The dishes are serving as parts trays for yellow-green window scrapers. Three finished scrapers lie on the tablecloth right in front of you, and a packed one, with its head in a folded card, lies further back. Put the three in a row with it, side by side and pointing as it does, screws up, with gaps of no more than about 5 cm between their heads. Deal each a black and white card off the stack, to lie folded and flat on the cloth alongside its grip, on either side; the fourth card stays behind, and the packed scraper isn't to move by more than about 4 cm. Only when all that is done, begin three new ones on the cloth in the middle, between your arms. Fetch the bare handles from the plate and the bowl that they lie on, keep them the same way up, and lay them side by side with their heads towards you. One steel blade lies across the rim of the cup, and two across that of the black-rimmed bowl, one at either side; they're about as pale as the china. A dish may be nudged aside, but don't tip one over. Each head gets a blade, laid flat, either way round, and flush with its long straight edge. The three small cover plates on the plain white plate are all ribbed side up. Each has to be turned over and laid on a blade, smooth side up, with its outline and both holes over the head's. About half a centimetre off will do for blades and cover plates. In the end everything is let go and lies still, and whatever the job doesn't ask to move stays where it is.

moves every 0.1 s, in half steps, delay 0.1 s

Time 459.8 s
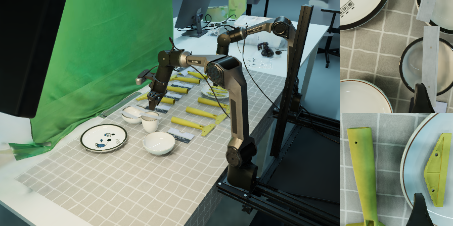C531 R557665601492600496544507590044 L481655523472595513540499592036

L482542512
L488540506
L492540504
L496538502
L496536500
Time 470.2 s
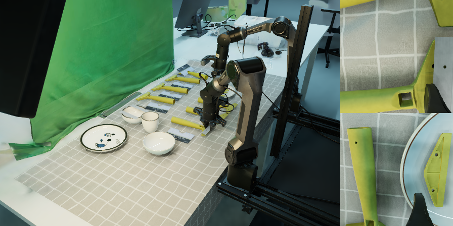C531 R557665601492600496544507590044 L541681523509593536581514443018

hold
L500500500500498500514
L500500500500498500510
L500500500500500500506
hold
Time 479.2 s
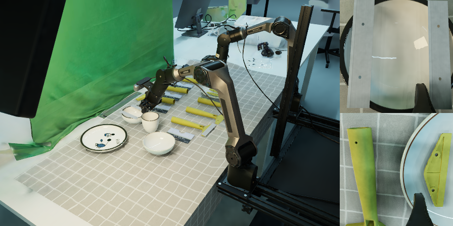C531 R557665601492600496544507590044 L472672545461586532562499579035

L496496500
L496494500
L496496500
L496496500
L496496500
L496494500
L496494500
L496496500
L498496502
L498496502
L498496502500500500475
L498496502500500500475
L498494502500500502487
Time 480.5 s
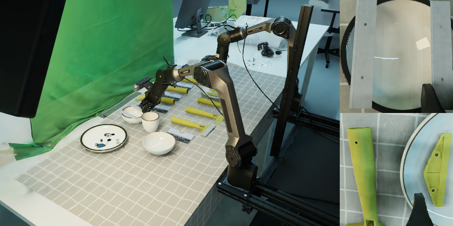C531 R557665601492600496544507590044 L472672544461586532561499579018

L498494502500502500493
L498496502500500500493
L498496502500500500493
L498496502
L498496502
L498496502
L498494502
L498494502
L498496502
L498496502
L498496502
L498496502
L498496502
L500496502
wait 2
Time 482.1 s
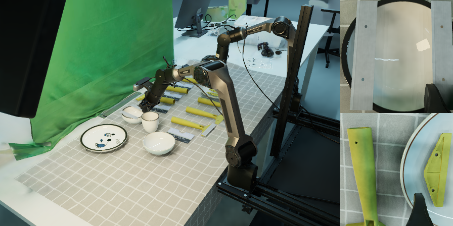C531 R557665601492600496544507590044 L472672545461586532561499579018

hold
L502476500500502500490
L502454500502504502490
L524444499502520504490
L544436497506534506490
L568454494504544504490
L584474492502548502490
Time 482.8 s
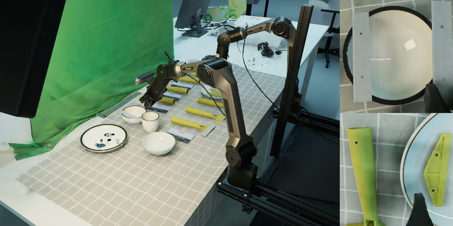C531 R557665601492600496544507590044 L479663543466586539575500566018

L560488497502534502490
L562494499502532502490
L572498500502536502490
L566496501502532504490
L570500500502534504490
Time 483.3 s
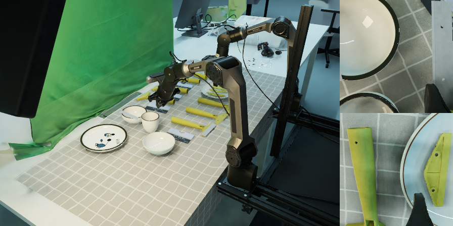C531 R557665601492600496544507590044 L491664542476587544588500548018

L576502498502534504490
L568502498502530504490
L572504498504532502490
L578506498504536504490
L568504498504532504490
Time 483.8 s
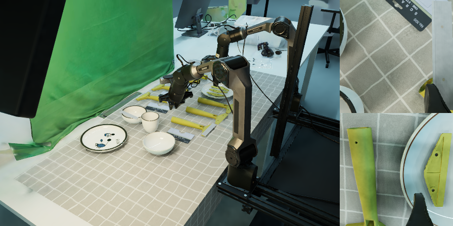C531 R557665601492600496544507590044 L507666540488587548597501524018

L572506498504534504490
L578508496504536506490
L568506496504530506490
L572508496504532506490
L576508494506534506490
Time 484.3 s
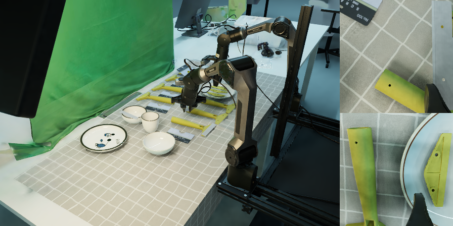C531 R557665601492600496544507590044 L522668539498587550600502501018

L564506495506530504490
L568508494506532506490
L574508494506536506490
L562506495506530506490
L566508495506532506490
